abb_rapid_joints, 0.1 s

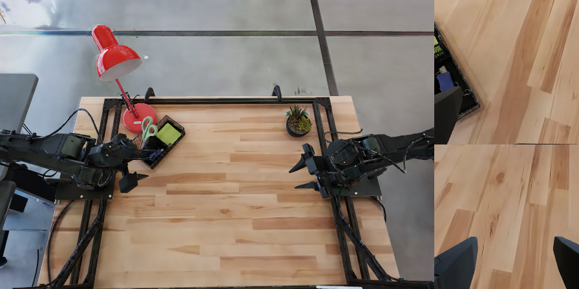R joints 10 30 34 -43 -1 -1, -41 -244 179, -16 75 -65, 98 20 0, 50. L joints -9 39 41 -57 -16 -24, 15 261 172, 18 -59 -79, -95 -33 3, 77. Camera -305 23 1026, 42 -2 -91, -2 -100 1
T_ROB_R: MoveAbsJ [10.0,30.5,33.6,-43.0,-1.2,-1.1], vmax, fine, tool0;
T_ROB_R: g_MoveTo 49.8;
T_ROB_L: MoveAbsJ [-9.1,39.3,41.4,-56.7,-15.6,-23.6], vmax, fine, tool0;
T_ROB_L: g_MoveTo 76.8;

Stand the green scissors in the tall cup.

T_ROB_R: g_MoveTo 49.6;
T_ROB_L: MoveAbsJ [-8.2,38.9,41.2,-56.0,-14.0,-21.6], vmax, fine, tool0;
T_ROB_L: g_MoveTo 77.5;
